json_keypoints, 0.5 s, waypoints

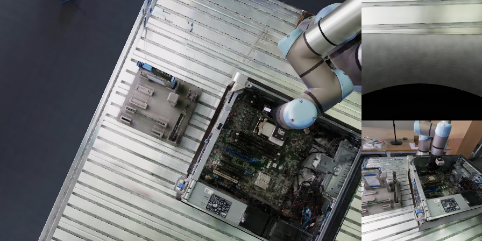R 293 -23 47, 0 0 -100, 2 100 0, 0. Camera 481 -278 1494, -4 -2 -100, -40 92 0
{"arm": {"points": [293.7, -22.4, 166.8, 293.0, -32.5, 46.8, 293.5, -12.5, 46.8]}}

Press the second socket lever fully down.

{"arm": {"points": [334.5, -28.8, 204.4, 334.2, -39.0, 84.4, 334.7, -19.0, 84.4]}}
